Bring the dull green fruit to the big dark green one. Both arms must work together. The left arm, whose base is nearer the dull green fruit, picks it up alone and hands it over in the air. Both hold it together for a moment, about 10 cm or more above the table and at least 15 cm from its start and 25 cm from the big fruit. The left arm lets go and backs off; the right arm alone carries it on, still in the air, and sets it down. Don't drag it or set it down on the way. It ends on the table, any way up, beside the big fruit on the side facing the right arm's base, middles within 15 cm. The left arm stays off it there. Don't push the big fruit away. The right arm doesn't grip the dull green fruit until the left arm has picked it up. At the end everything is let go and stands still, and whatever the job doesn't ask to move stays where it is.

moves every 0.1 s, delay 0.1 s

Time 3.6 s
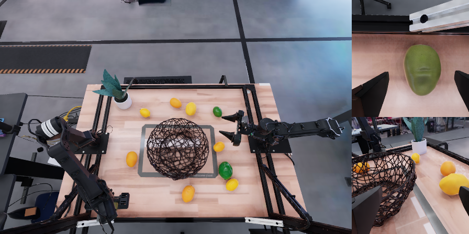C566 R556691325406518529532516593080 L424724234493595469400492498069

L498511495500500500460
L499506497500500500460
L499503499500500500460
L500501500500500500461
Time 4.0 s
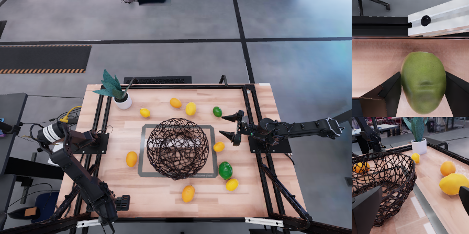C566 R556691325406518529532516593080 L424728232493595469400492499040

L500502501500500500462
L499502501500500500464
L499501500500500500464
L499501500501500500464
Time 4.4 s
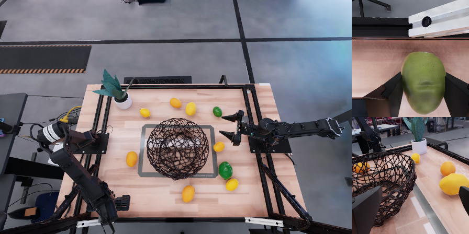C566 R556691325406518529532516593080 L424728232493594468400492499037

hold
hold
L501492505
L501482509
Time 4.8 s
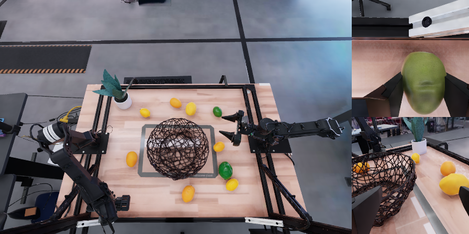C566 R556691325406518529532516593080 L424728232493595468400492499036

L507467512
L509458513
R495496492501499500500 L519452515500500491490
R489492485501498500500 L525450517500501484490
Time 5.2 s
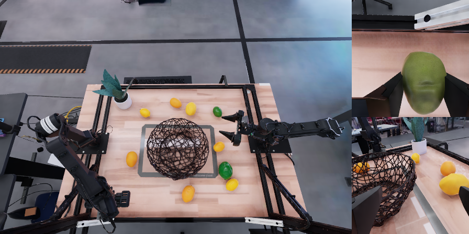C566 R555691325406518529532516593080 L427715237494595469400493498036

R482486474502496501500 L533451519500501476490
R477483468503495501500 L538454519500501471490
R472481461503494501500 L542459520501501469490
R468481458504494501500 L546462521501501469490
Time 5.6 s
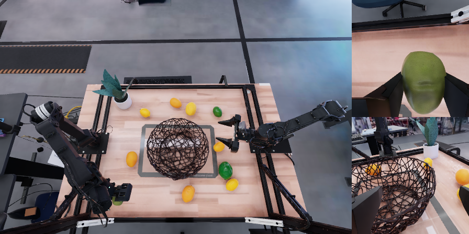C566 R546684312404516523525512596080 L443694245530590469405532501036

R466483456504493501500 L549467523501501469490
R466484456504493501500 L550471523501501469490
R465484457503494501500 L551475525501500470490
R464486457504493501500 L552478525501500470490
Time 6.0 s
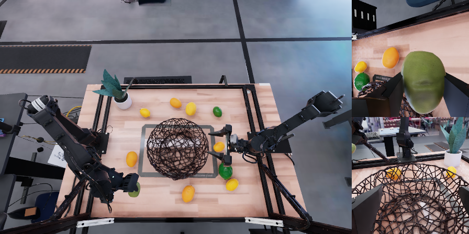C566 R532679295402515515516506599080 L463683254564570468427568503036

R462487457504493501500 L552482526501501469490
R462488458504493501500 L553484527501502469490
R463490462503493501500 L549488526501501472490
R465492467503494501500 L544490524500501474490
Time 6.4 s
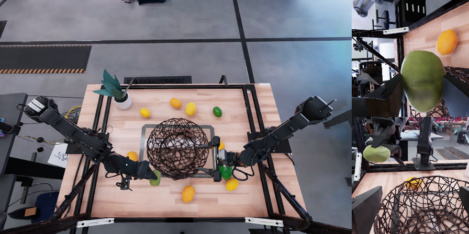C566 R516674279401513506506501600080 L485676264586538467461592504036

R470495477503496500500 L534495518500501480490
R475498485502496500500 L527497515501501484490
R486500493 L514498506500501492490
R495501497 L504499502
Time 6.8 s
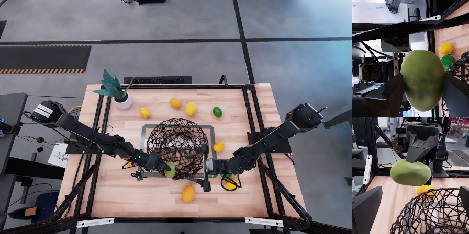C566 R507673272401513502501498600080 L496675270592519466481598504036

L499500498
hold
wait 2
R493501498499500500500
R486503498497501500500
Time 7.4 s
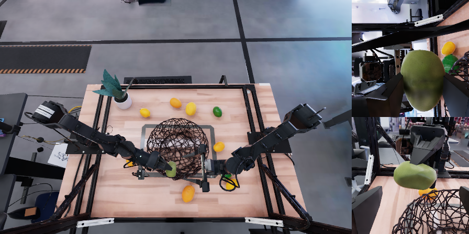C566 R506674272401513501501498600080 L496675270592519465482598504036

R477504497496501500500
R471504498495501501500
R474503498
R480501499
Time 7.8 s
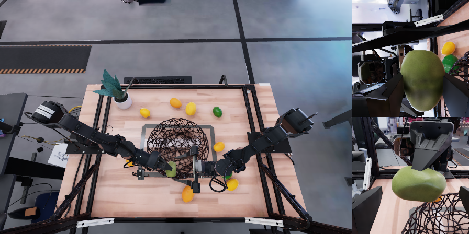C566 R496676271401513502503504600080 L496675270592519465482598504036

R487501500
R492501499
R496501500500500499460
R498501500500500499460
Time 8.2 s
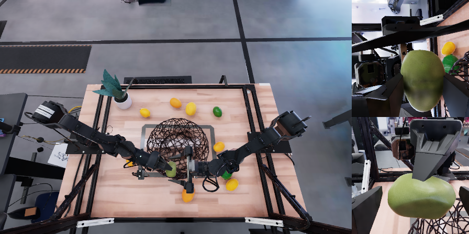C566 R492676271401513502503504600068 L496675270592519465482598504036

R499500499500500500460
R500500499500500500460
R500500500500500500460
R500500500500500500460
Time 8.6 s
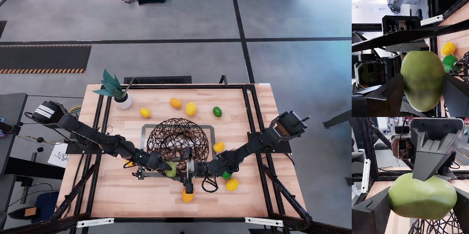C566 R492676271401513502503504600056 L496675269592519465481598504036

R500500499500499500460
hold
hold
hold
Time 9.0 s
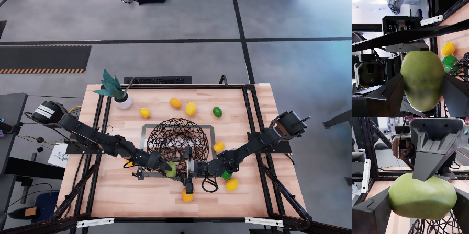C566 R492676271401513502502503600056 L496675269592519465481598504036

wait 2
L500500501500500500540
L499500502501500500540
L494498502500500500540
L490499503500500500520
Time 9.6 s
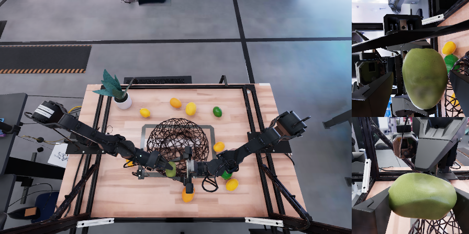C566 R492676271401513501502504600055 L495674270592518465482598504074

R510500501 L480499507500500500506
R521500502 L471497511
R537503504500500497490 L461496515
R547504505500500495490 L456495516
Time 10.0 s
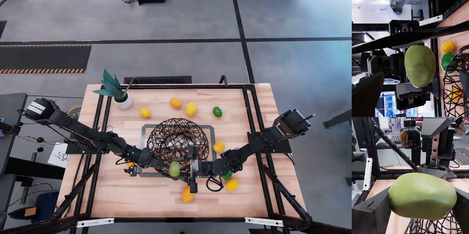C566 R497676271401514501502503600055 L487672273592518465483598504079

R557509507501500484490 L459495515
R561514509501500474490 L465496513
R563518512501499468490 L474497509
R562520512501499467490 L482499507
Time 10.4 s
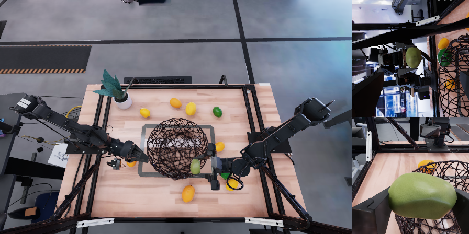C566 R520679274408538502503502600055 L472670279592518465483598504079

R561521513501499467490 L491501503
R561524513501499466490 L497501501
R559527513501499466490
R558528512501499467490
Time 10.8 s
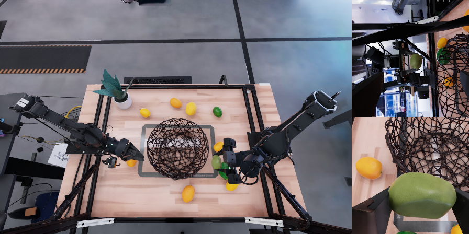C566 R545687279434576502502500600055 L468669280592518465483598504079

R556532513501499467490
R555535513501499466490
R552540512501499467490
R549544511501499468490
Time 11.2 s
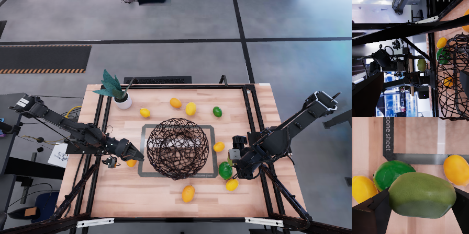C566 R568700284475597502502499600055 L468669280592518465483598504079

R538546509500499479490
R529546507500500489490
R517541504500500496490
R510535502
